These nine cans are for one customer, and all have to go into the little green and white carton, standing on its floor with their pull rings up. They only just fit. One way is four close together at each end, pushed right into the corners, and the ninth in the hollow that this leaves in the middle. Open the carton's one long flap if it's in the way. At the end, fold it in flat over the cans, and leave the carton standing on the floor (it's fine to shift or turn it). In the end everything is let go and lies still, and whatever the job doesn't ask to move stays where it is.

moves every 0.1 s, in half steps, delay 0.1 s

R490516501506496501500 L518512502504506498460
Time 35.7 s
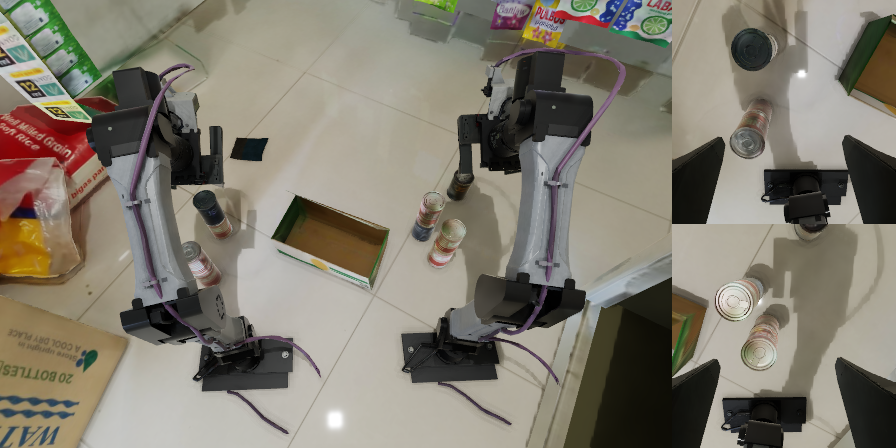C561 R571645365498587550600501502087 L433644358497587549600501505087

R481532504514490500495 L536524502508512497460
R470542500520484500495 L560534501515520496460
R459538493526480501500 L575530497519524494479
R457532491526478503500 L577528493519524490487
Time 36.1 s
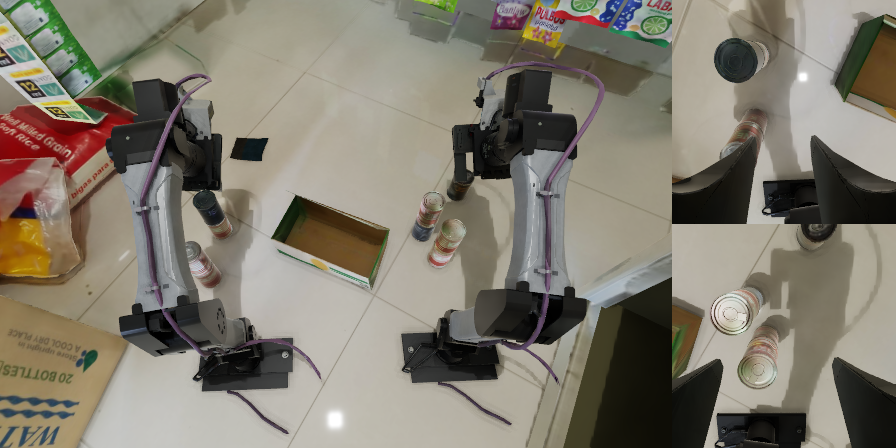C561 R569654367497582557600499507083 L439651360501584554600501495029

R457536493524478503500 L579532495518524488500
R454540499524476503500 L581536497518526488500
R454542497522476503500 L579536497516526488500
R456540497522476503500 L579536495516526488500
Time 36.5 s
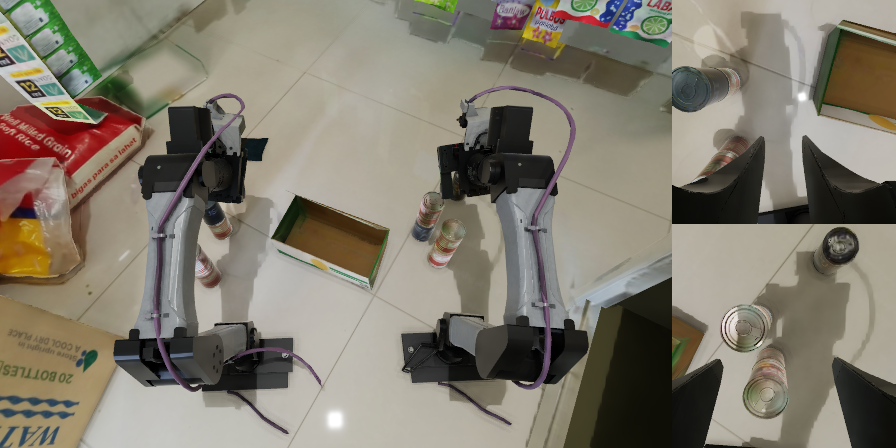C561 R563663367491575566599498516083 L451658361512579561598500481027

R458536497524478503500 L581536495518526488500
R458534497522478503500 L579536495516524488500
R464524496518482502500 L577536493514524487500
R472514497514484504500 L579538495516524488500
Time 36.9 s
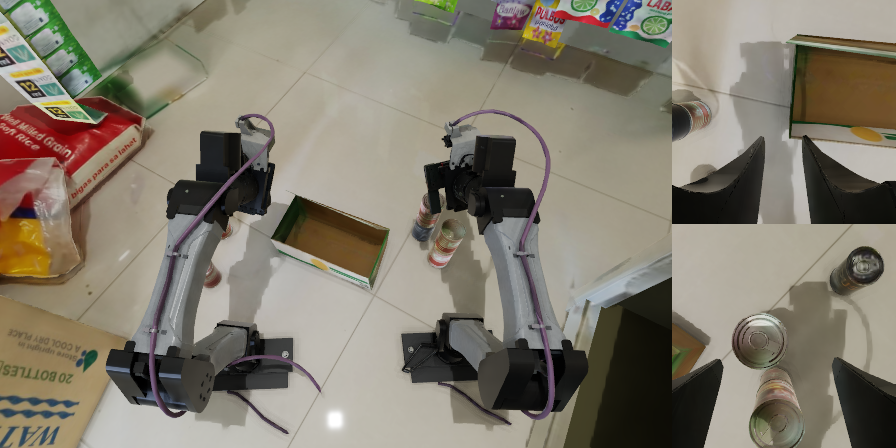C561 R558670368485567573597496524083 L463665362523572566594499467027

R476506499512486503500 L577538495514524487500
R480498498510488501500 L575538493514526487500
R484494498508492501500 L575538493514526487500
R486488500508494501500 L574538491513526489500
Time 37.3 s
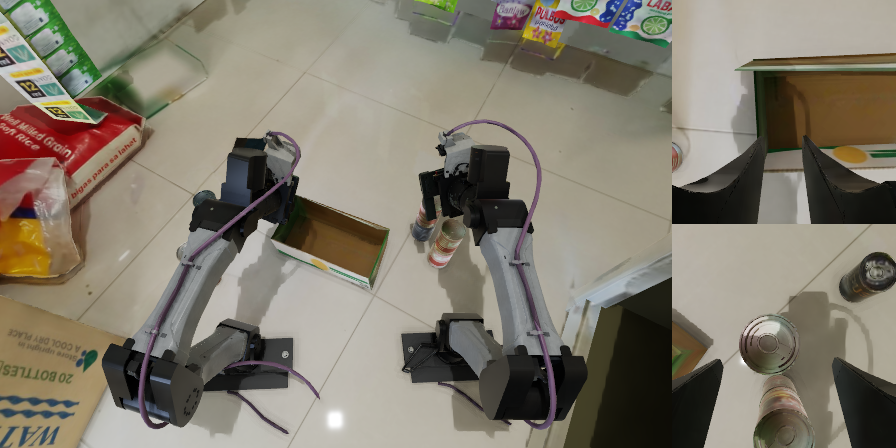C561 R557673367482565574596496527083 L475673363535564568589500454027

R488488501506494503500 L552522490507518491500
R490488501506494503500 L541518491507516493500
R492488501506494503500 L541512495509514491500
R492488501506496501500 L543516493507516493500
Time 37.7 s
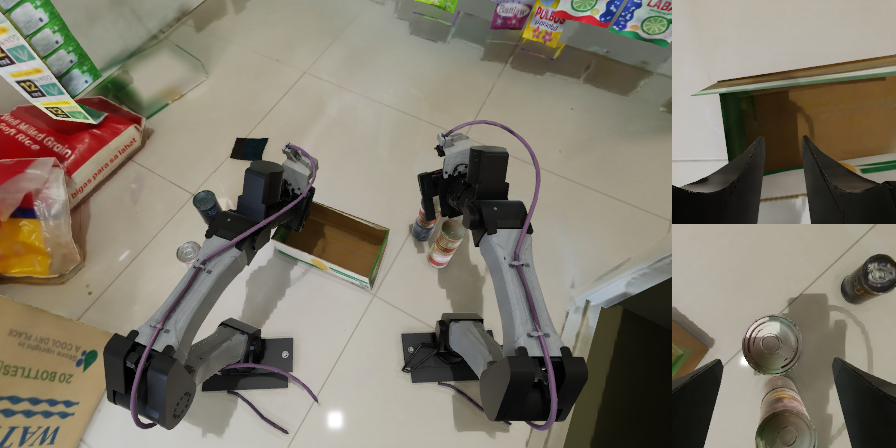C561 R556673367482565574596496527083 L482677363542560568585500447027

R492488501506496501500 L537514492505514495500
R492488501506496501500 L533510494505512495500
R492488501506496501500 L529514493503512494500
R494488501506496501500 L521512494500508496500
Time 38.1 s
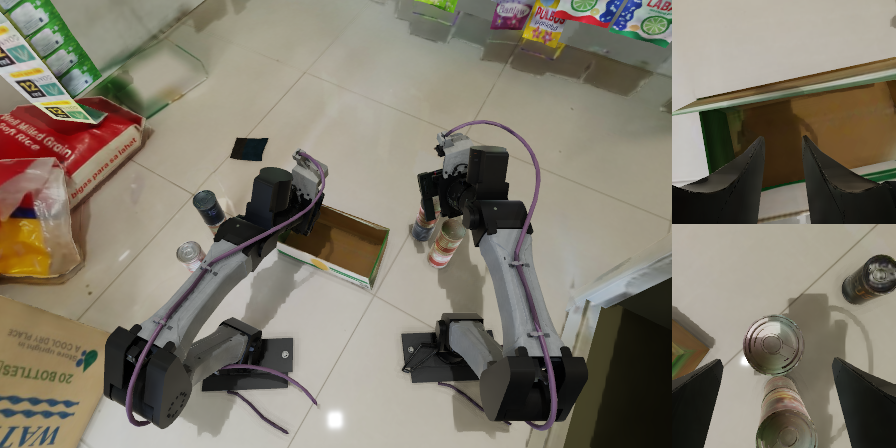C561 R556673367481565574596496528083 L487679363547556568582501443027

R494488501506496501500 L519510494500508496500
R492488501506496501500 L523508495502510496500
R494488501506496501500 L523510495502510496500
R492488501506496501500 L523512495502510496500
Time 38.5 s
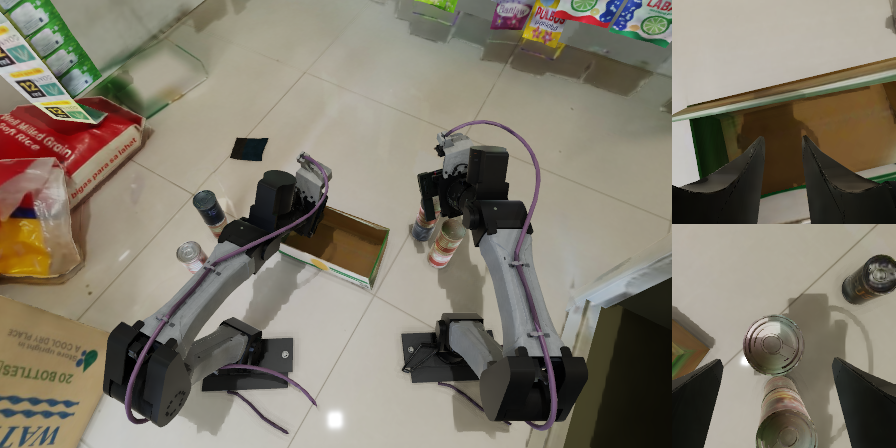C561 R556673367481565574596496528083 L489681363549555568581501441027

R492488501506496501500 L519510494500508496500
R494488501506496501500 L515506494500508498500
R494488501506496501500 L513502495500506498500
R492488501506496501500 L511500495500506496500
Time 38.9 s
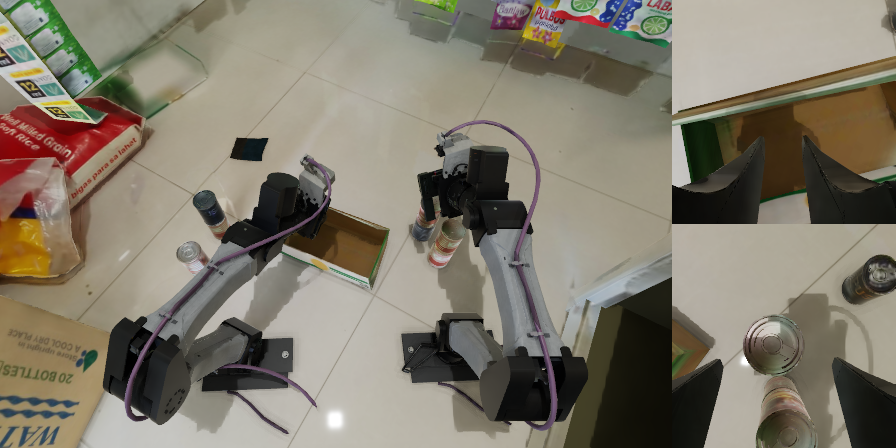C561 R556673367481565574596496528083 L490682363550555567580501439027

R492488501506496501500 L511500495500506496500
R494488501506496501500 L509500495500506496500
R494488501506496501500 L509500495
R494488501506496501500 L508500497
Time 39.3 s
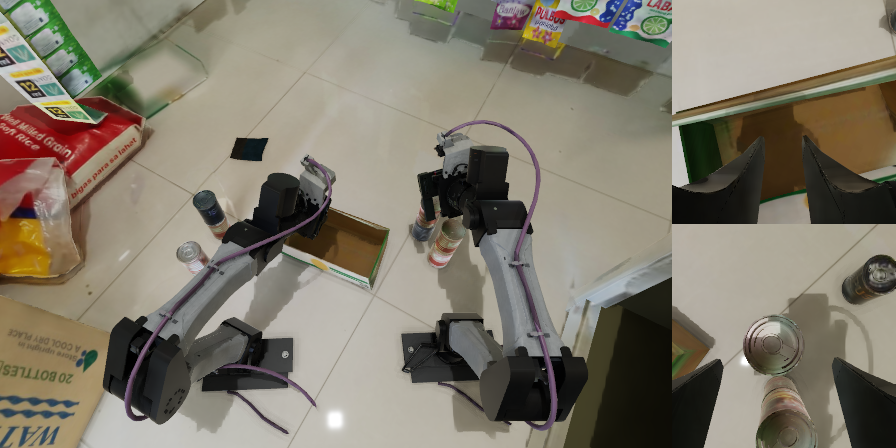C561 R556673367481565574596496528083 L491682363551555567579501439027

R492488501506496501500 L508498497
R494488501506496501500 L508498497
R494490501506496501500 L508498497
R494490501506496501500 L508498497
R492490499504496500500 L508498497
R492492499 L506500497
R492492499 L504502496
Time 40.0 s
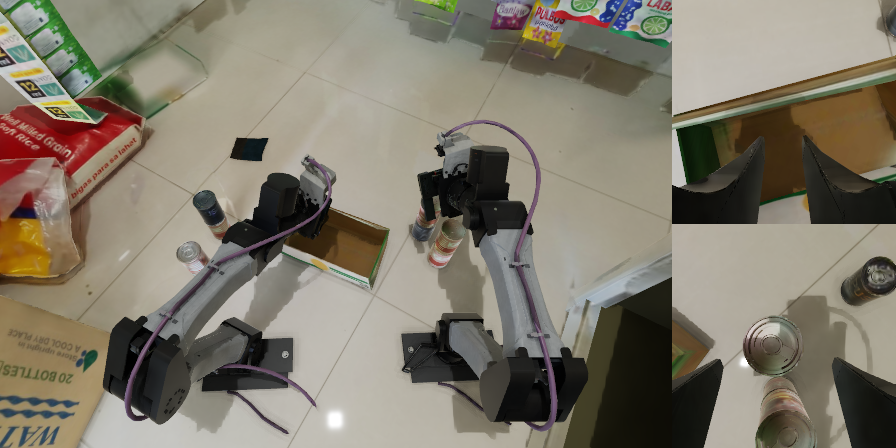C561 R556672368481565574596496528083 L492682363552554566578500438027

R494492499
R494492499
R492492499
R492492499
R492492499
R492492499
R494492499
R494492499
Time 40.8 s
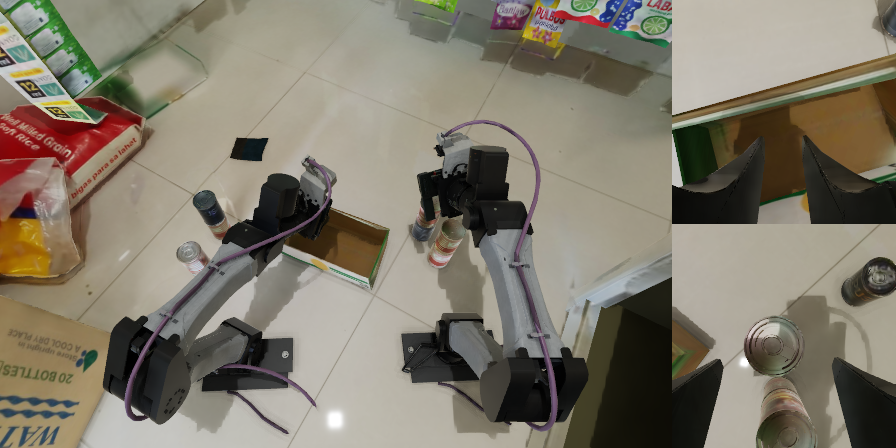C561 R556672368481564574596496528083 L492682363553554566578500437027

R496494500
R496494502
R496494502
R495512505496498502500 L500514500507500495500
R495528511490498503500 L500528502513500489500
R495530511490498503500 L496528496509500493500
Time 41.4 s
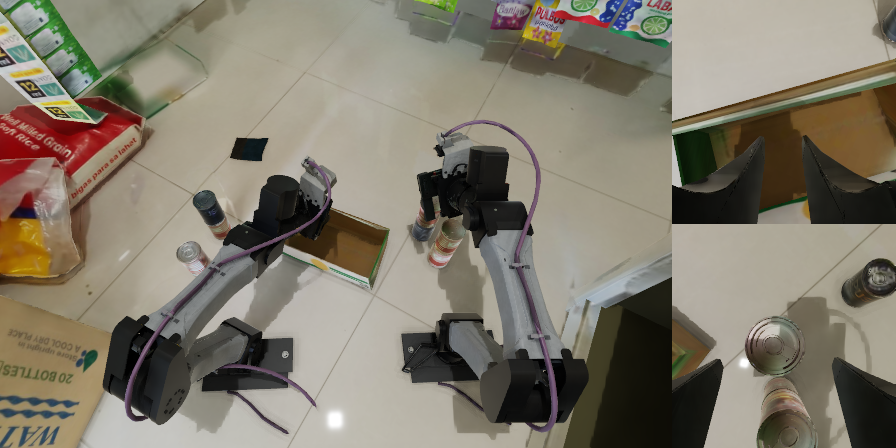C561 R556673368481565573596496529083 L493684364555548568578501437027

R495534509488498503500 L498524498505500493500
R495532507488498501500 L501514506509500491500
R495534507486498500500 L501516506507500491500
R495530507488498501500 L498522504503498494500
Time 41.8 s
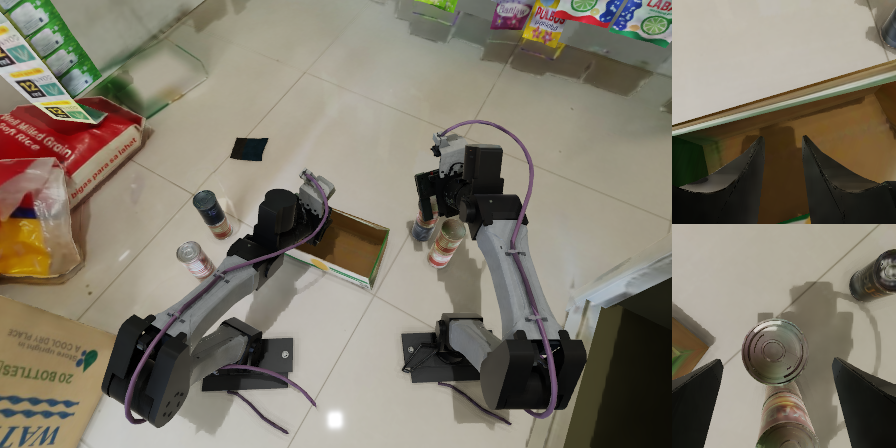C561 R556678369480570569596498529083 L494687364558542570576502436027

R497520506492500501500 L495518505
R498516504494500501500 L495514507
R498518504494500501500 L497508512
R497522506492500501500 L498504516
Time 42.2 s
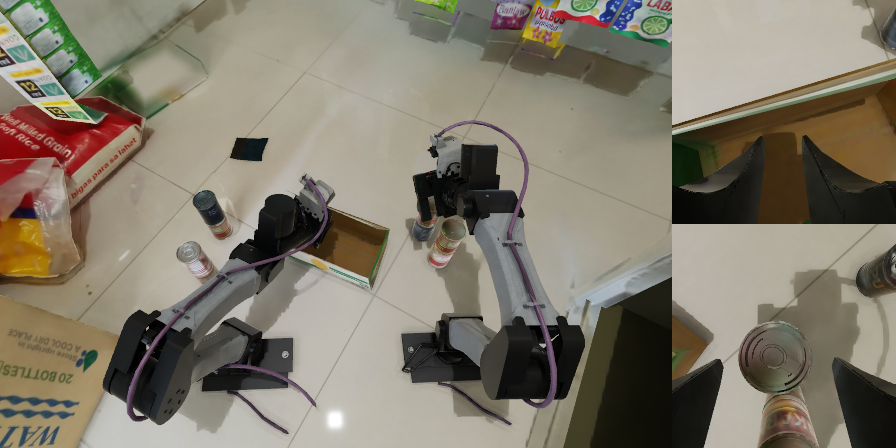C561 R556680370480572566596499529083 L494689364559541570576502435027

R497524506490500501500 L498502518
R497520506492500501500 L498496516
R498510504 L498490514
R498504504 L496486514502496496500
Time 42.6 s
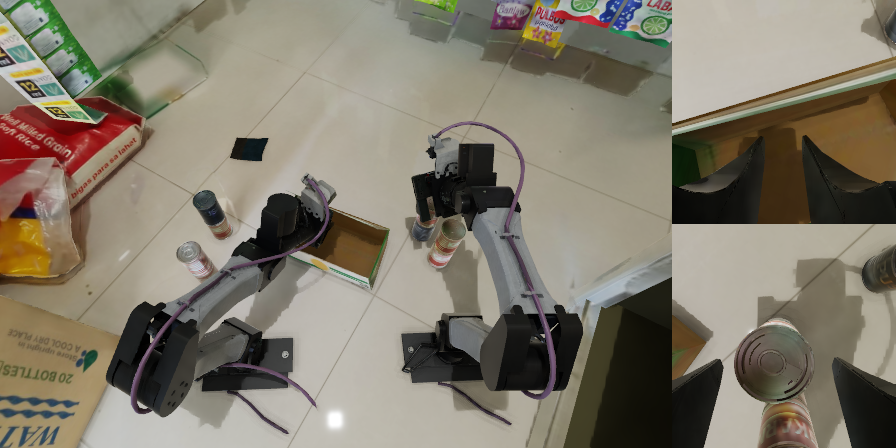C561 R555683370480575563596500529083 L494691365558542569576501435027

R498502504 L496486514502496496500
R498502504 L497488512
R498502504 L497490512
R498502504 L497490512
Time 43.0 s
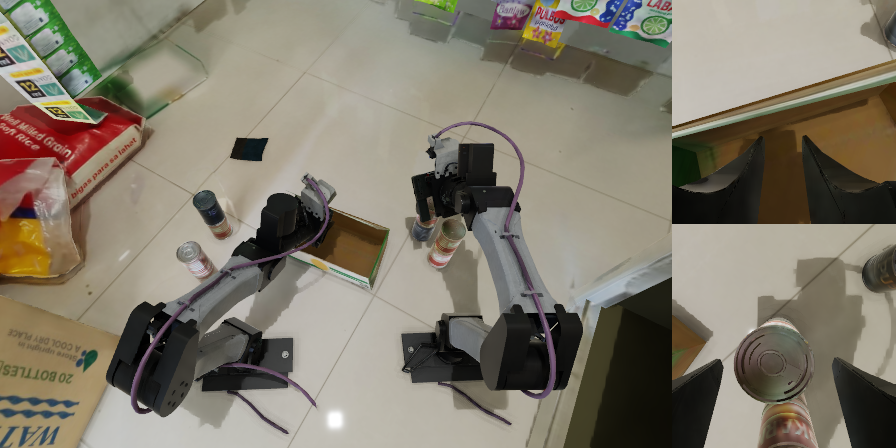C561 R555683370480575563596501530083 L494691365559541570576501435027

L497490512
L497490512
L497490512
R500496502 L497490510
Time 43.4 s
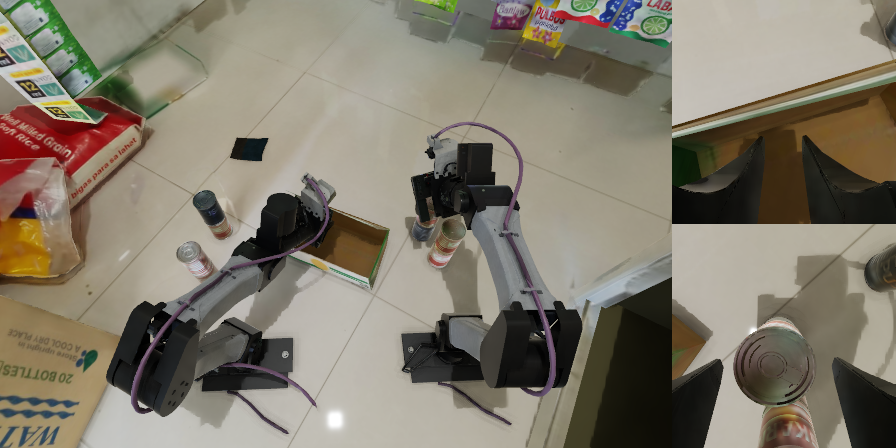C561 R555684370480576562595501530083 L494691365558542570577501436027

R500496502 L499488508
R500496502 L501488508
R500496502 L501488508
R500496502 L501488506
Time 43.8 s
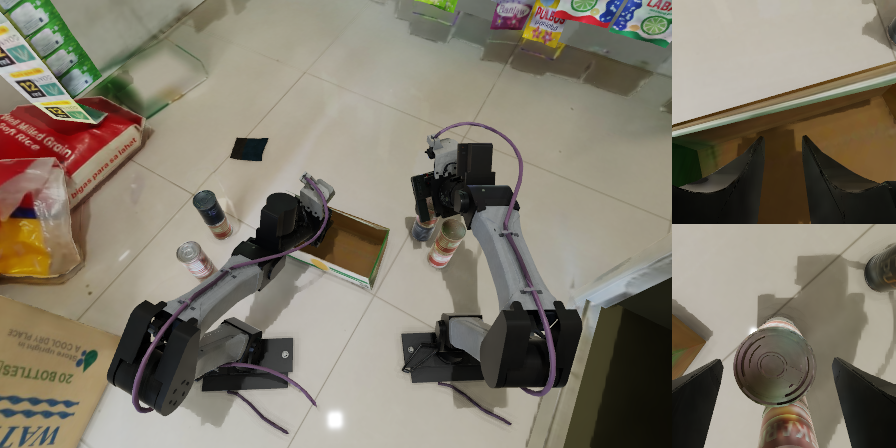C561 R555684370480576562595501530083 L494691365558542570577501436027

L501488506
R500496502 L501488506
L501488506
R500496502 L501488506
R500496502 L501488506
L501488506
L502492504
L500496502
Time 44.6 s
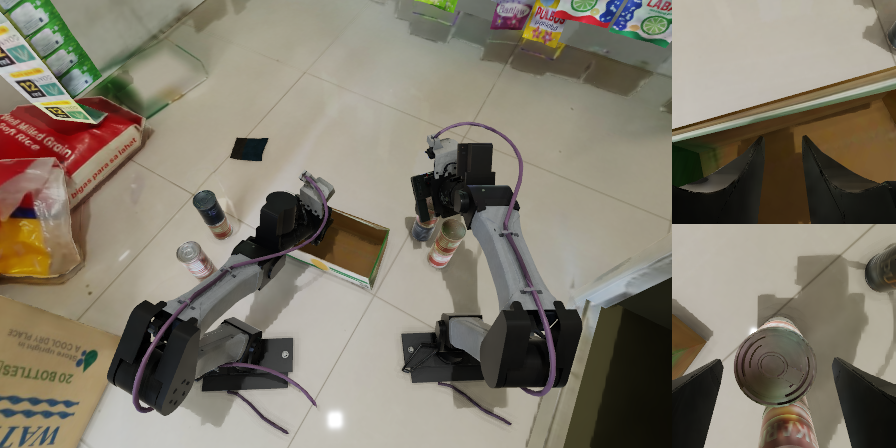C561 R555684370480576562595501530083 L494690366558541571577500437027

hold
hold
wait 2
R500500500500500500460 L506490515
R500500500500500500460 L511484527
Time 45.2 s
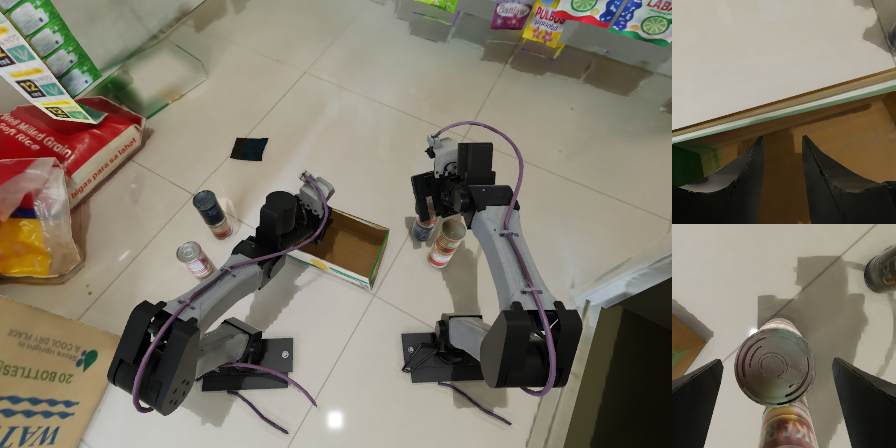C561 R555684370480575562595501530065 L494690367558540571577500437027

R500500500500500500475 L517484540
R500500500500500500487 L519490543
R500500500500500500487 L521498545
R500500500500500500487 L521504547
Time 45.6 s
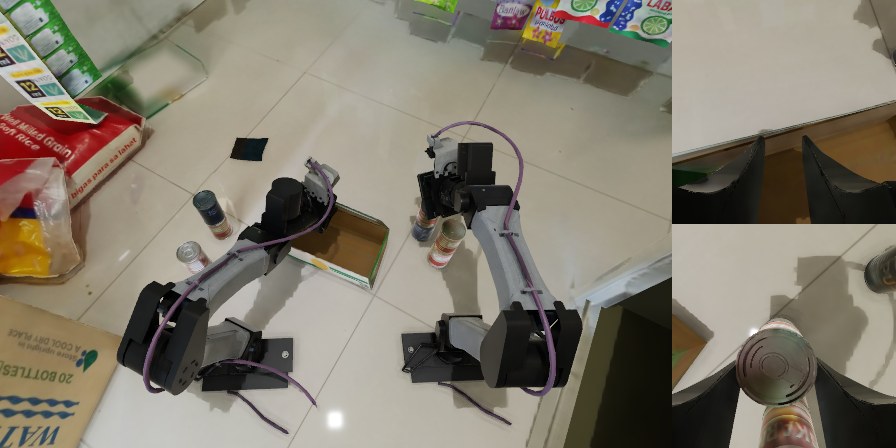C561 R555684370480575562595501530053 L497687374558540571578500437027

L521504547
L521502545
R500476496510500499490 L511462529498498500500
R501452492520500500490 L500424514
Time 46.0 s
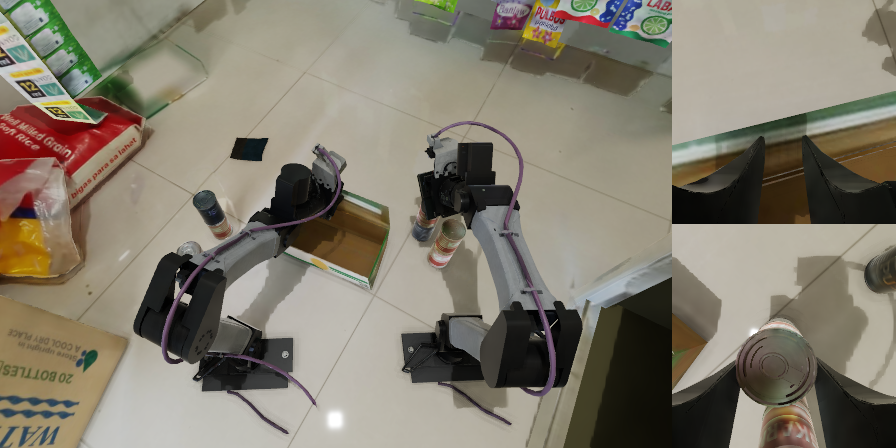C561 R555684370480575562595501530053 L501687382557542571578500437027

R499424492518500500490 L474422501500494502540
R497404494514500500490 L454430495502492502540
R496398500510500501490 L441448491499490506539
R496422504510500501490 L457468491501494506517
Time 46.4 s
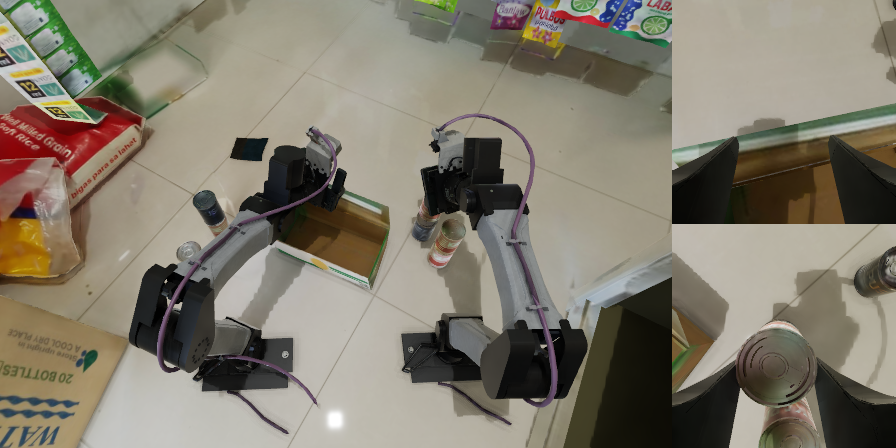C561 R555673369480572567595499530053 L495678382553545572580499441070

R471448505 L449476490501496506509
R444468499 L433484484499496508500
R429468502496502500490 L417482484499494510500
R459474503498508500490 L447480488503498506500
